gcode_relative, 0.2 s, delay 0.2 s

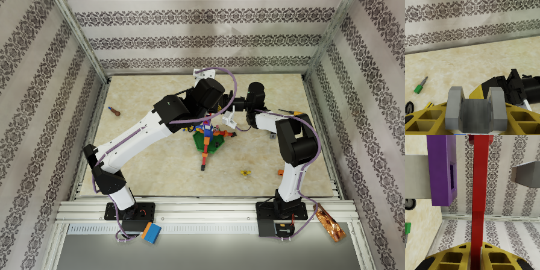R 383 -29 233, 6 100 -1, 2 1 100, 7. L 316 -11 375, 84 -19 -51, -22 -98 1, 34. Camera -173 -11 966, 49 2 -87, 0 -100 -2

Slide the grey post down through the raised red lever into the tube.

T1 G91 G1 X0.0 Y0.0 Z0.0 A0.0 B0.0 C0.0 S0.0
T2 G91 G1 X-0.1 Y-0.4 Z-2.4 A0.0 B0.0 C0.0 S0.0
